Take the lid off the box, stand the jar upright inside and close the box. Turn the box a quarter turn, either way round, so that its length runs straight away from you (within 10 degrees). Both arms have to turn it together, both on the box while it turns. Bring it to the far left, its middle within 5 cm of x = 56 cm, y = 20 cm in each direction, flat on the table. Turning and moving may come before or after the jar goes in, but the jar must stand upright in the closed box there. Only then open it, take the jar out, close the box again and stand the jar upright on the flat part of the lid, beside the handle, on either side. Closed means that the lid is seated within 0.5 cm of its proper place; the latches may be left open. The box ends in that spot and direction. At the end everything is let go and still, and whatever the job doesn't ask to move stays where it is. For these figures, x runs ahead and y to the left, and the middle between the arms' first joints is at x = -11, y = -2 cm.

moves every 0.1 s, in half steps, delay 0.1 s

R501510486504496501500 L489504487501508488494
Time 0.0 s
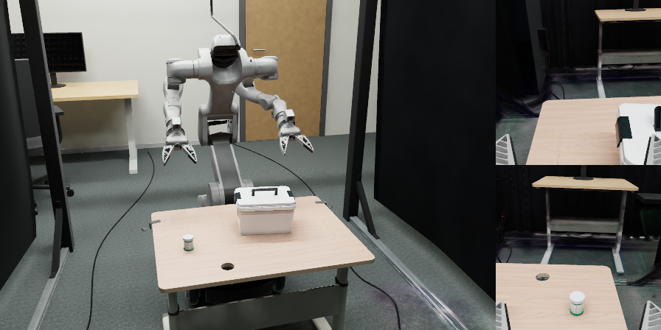C520 R431662693521536409403497477119e412613854 L559663725523537410403503477118e506611879

R504520474505492503500 L478510474503516478494
R511532449507486504492 L458516454505526462484e599540507
R513544433511482505492 L449518442506534452488e618552497
R515556415515478506489 L436520434505540448481
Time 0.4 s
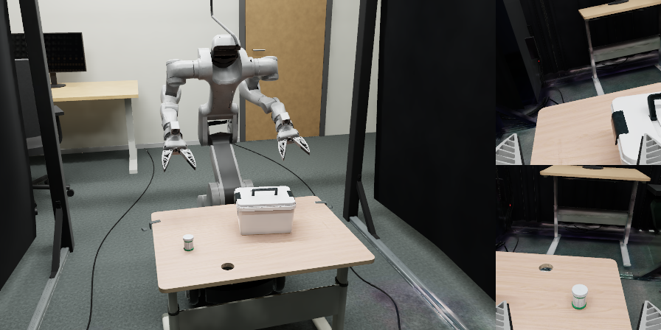C520 R431668687526542413405496470113e408625845 L555665720519536409403523489103e516616878

R518560404516476508493 L440520433505540448488
R518560395516474510488 L440522433505538446481
R517558393516474510493 L442522434507538446488
R511560391516474510489 L444522434507538446481
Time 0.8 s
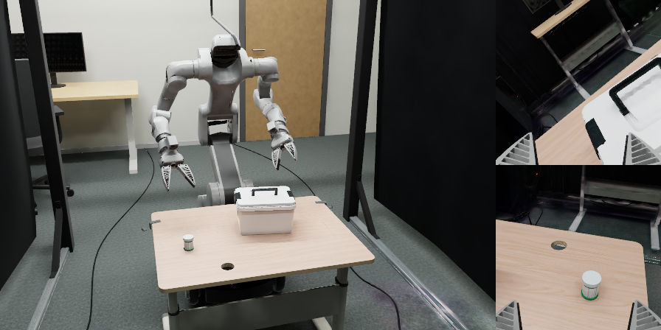C520 R434682669537555425411496454097e397647815 L543670707507536407419557515077e536628871

R510562393516474510493 L447520433505538446488
R510562395518474511488 L447520433505538446481
R508560395518476511493 L449520433505538446488
R502548402514480510491 L453518432505536446482
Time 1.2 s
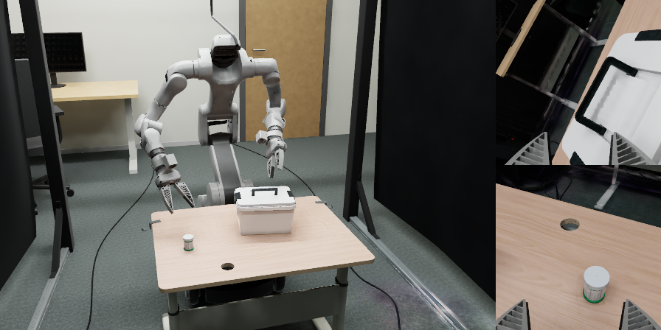C520 R438698651545567441422498438081e387651782 L531675695497540409452580537051e553639856

R500534409511482507495 L455516433505534448489
R499520432507486506495 L469508445503528457488
R493510445503492505500 L476502455500522467495
R496502468 L487500476500510484500
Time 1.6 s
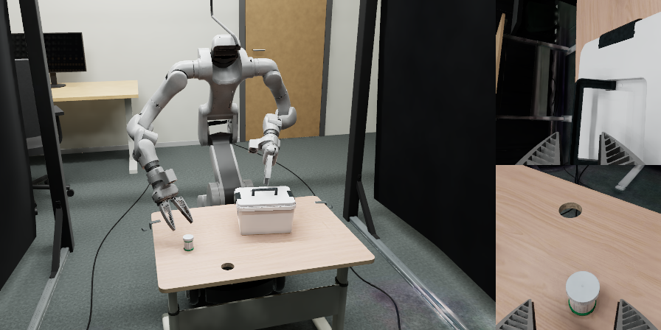C520 R439707637548574453430501429073e385647759 L523679684491546412489588547032e563645838

R498496485 L499498489
hold
hold
hold
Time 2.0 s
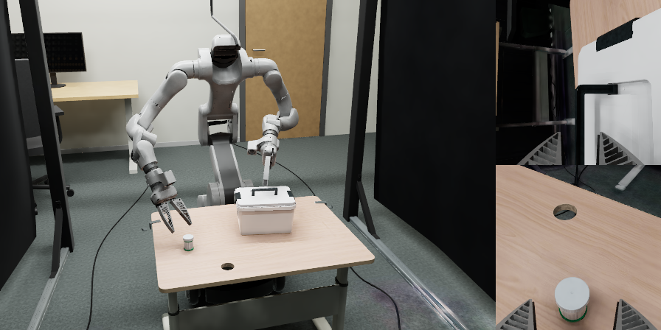C520 R439706634548574453430500429073e386646756 L521678682490546412494588547030e565646833

R512516495 L503506488
R523530489 L502514478
R525534482 L499516471
R524532477 L496514468
R523530475 L496514468
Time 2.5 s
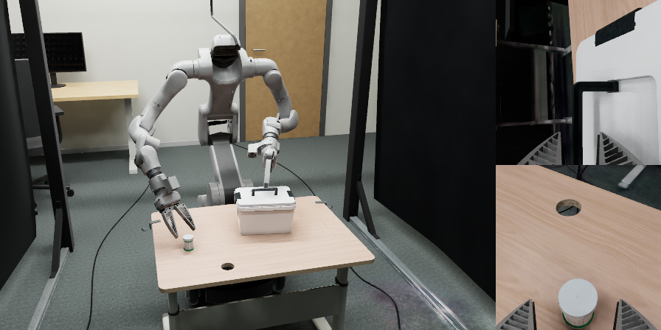C520 R443712633548574454430500428073e389647754 L522681678491547412494588547030e564647830

R523530475 L494514467
R520526476 L495512472
R518524478 L494508476
R510512484498500500460 L495504486500502500469
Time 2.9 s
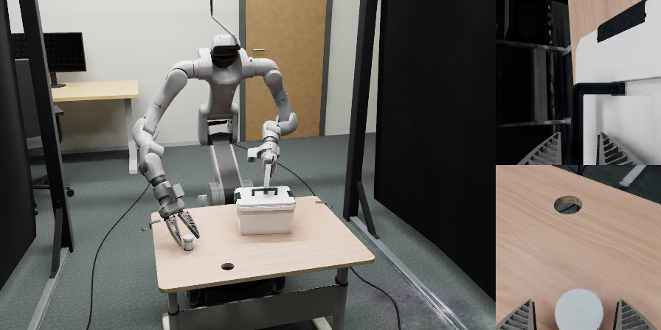C520 R447719629548574454430500428073e394648751 L522684672491547412494588547030e563649825

R504502491498500500460 L496500493500502500469
R501500496500500500460 L496500499500500500487
R500502498500500500460 L498500500500500500488
R500500498500500500460 L500500500500500500488
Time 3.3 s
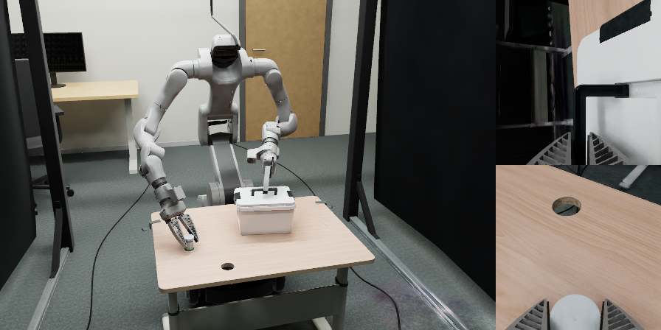C520 R448720628549574453430500428047e395649750 L521685671491547412495588547012e563650824

R500500500500500500460
hold
R507484506500498500490 L500488500
R514466512500496500490 L500474500
R528436521500490500490 L500450500
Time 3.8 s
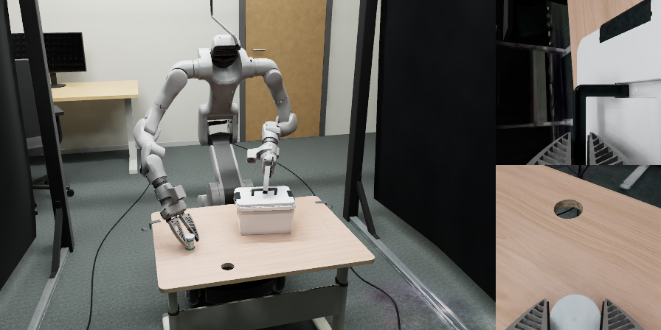C520 R449718628549574453431500427047e395648750 L521684671491547412495588548012e563650823

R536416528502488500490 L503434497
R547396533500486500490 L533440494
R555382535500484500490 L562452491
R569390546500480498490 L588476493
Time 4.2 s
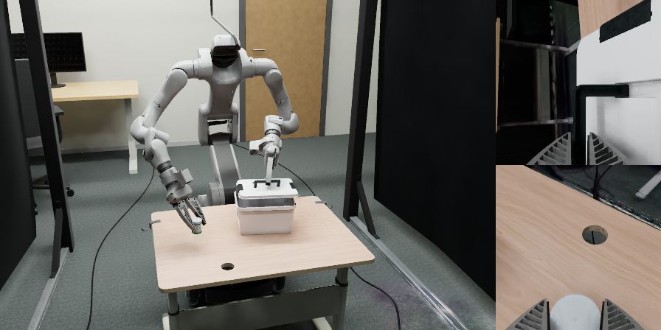C520 R457701634552574458438500422047e391646748 L526674671491547412494588548008e565648823

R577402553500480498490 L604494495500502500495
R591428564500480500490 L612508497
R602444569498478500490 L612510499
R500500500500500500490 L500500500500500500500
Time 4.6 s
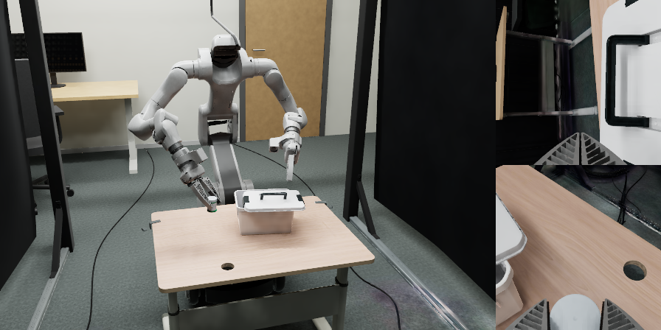C520 R473685645557574466449499414047e391643743 L548671669491546412493588547000e574641826

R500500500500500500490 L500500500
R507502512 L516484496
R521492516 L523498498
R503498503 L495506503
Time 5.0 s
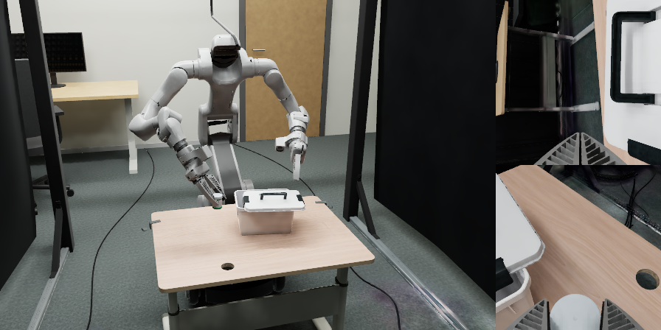C520 R476684646558574466451499413047e391643742 L552670668491546411493588546000e576639827

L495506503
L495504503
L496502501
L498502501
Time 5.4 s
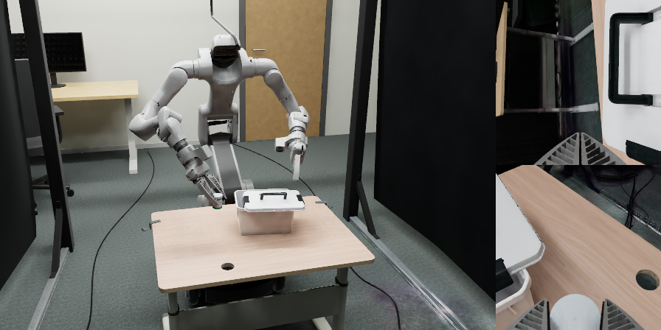C520 R476684646558574466451499413047e392643742 L551671668491546412493588547000e576639827

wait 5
L487506503502502500514
L472510503502502500508
L449518506504504499515
L438520507506504500509
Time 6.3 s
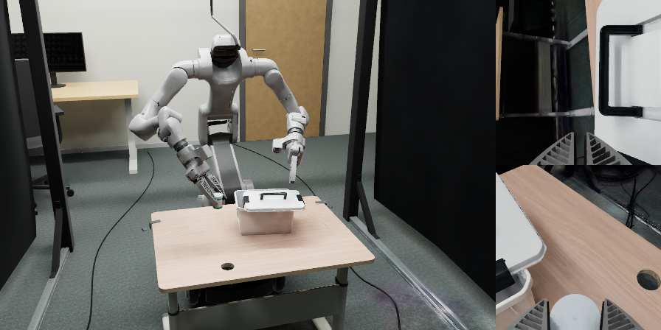C520 R476684647558574467451499413047e392643742 L546674670489548413494587549008e576640827

L435518504506504500517
L437516503506504500513
L454510501504502501512
L469502498502500500507
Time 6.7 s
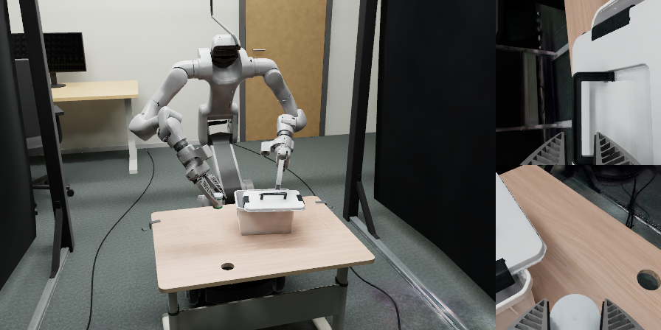C520 R476684647558574467451499413047e392643742 L533679672486553416496584554026e573643823

L486498499
L499492496
L503494497
L503494497
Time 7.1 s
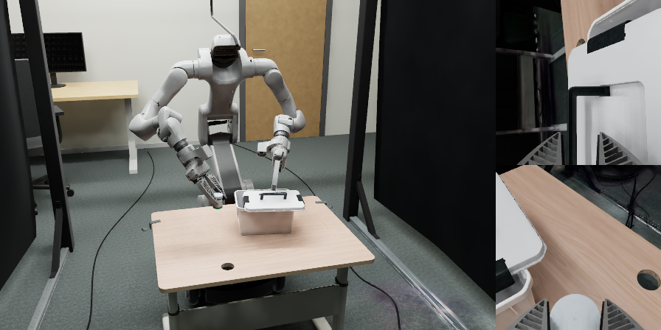C520 R476684647558574467451499413047e392643742 L530680672486553417496584554030e572645822

L503494497
L503494497
L502496499
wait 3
L502506482
L502514466
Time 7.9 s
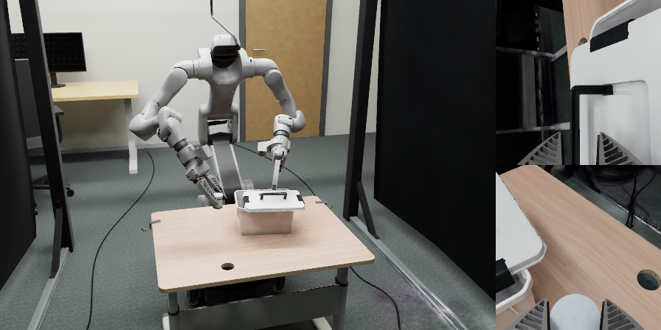C520 R476684647558574467451499413047e392643742 L530680671486553416496584554030e572645821

L500520459
L496520460
L495520464
L496518466
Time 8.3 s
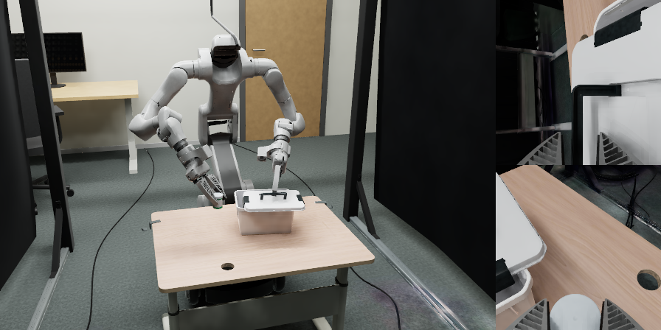C520 R476684647558574467451499413047e392643742 L530683664486553417496584554030e571647815

L497512479498500500469
L498504491498500500469
L498504500500502500487
L498504500500502500488
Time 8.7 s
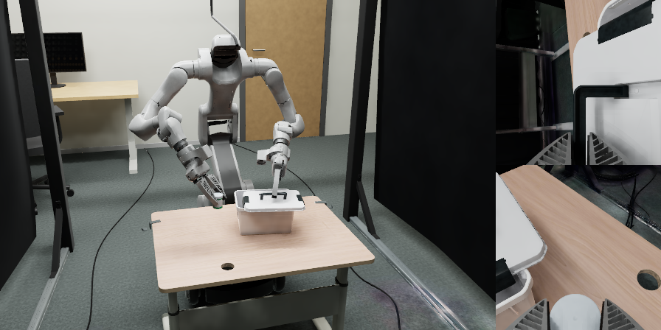C520 R476684647558574467451499413047e392643742 L530685661486553416496584553012e570648812

L498502500500500500488
hold
hold
hold
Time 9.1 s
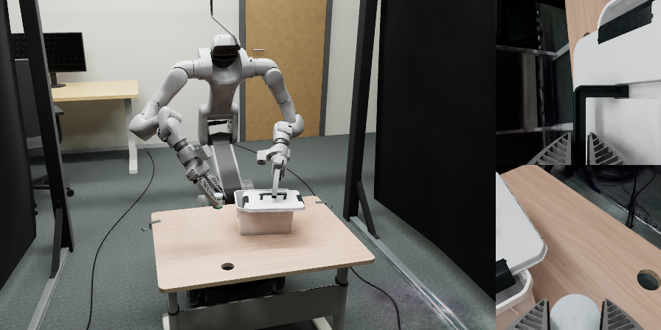C520 R476684647558574467451499413047e392643742 L529685660486552416496585553012e570648812

hold
R498500500 L500488502
R497500497 L500476502
L502450499500496500490
L507428496498492500490
R513498507500498500490 L537436499496494501490
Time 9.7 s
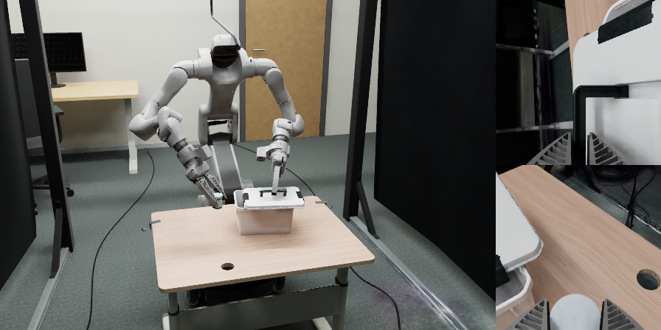C520 R476684647558574467451499413047e392643742 L530680661488554417495583555012e570647812

R525496517500496500490 L569456505
R547492533500492500490 L601482515
R562488540500490500490 L612496520
R578486551498486500490 L622508523
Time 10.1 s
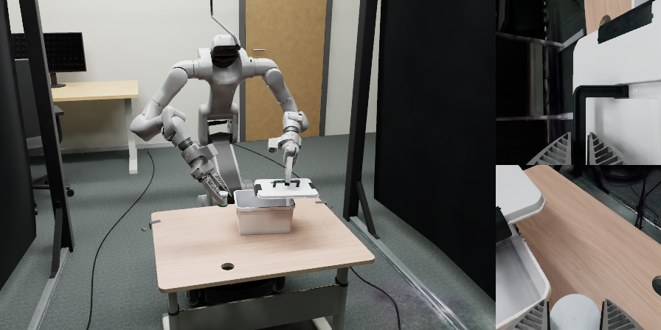C520 R483684652559575470455500411047e394643741 L546672662489552415493585553012e575643816

R589486555498486500490e526502486 L622512525
R593490558498486500490 L610510522
R593492558499484498490 L596510520
R594496559499484498490 L568506515
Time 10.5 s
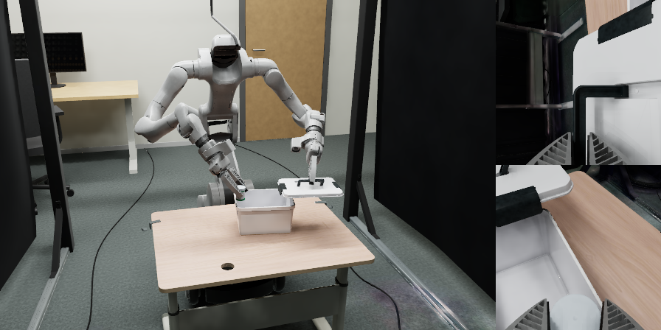C520 R501683665563574477465500406047e400644739 L569672666489552415493585553012e582635824

R593500556498486500490 L549504510
R583500548498488500490 L524502504
R573498539499490498490 L508500502
R550500523498492500490
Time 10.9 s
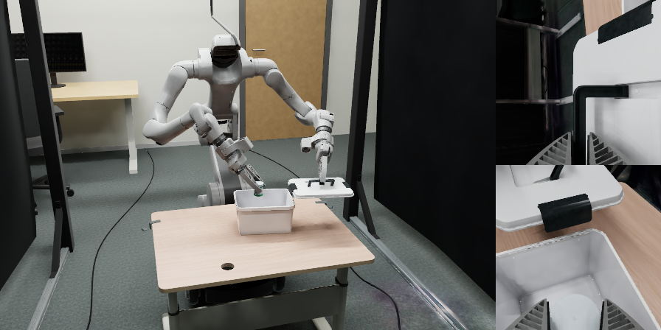C520 R519683677565574484475501403047e408646738 L578673667489553416494584553012e585632825

R533500515
R515498500
R505500497e500496494
R498502493e493494494 L500496500
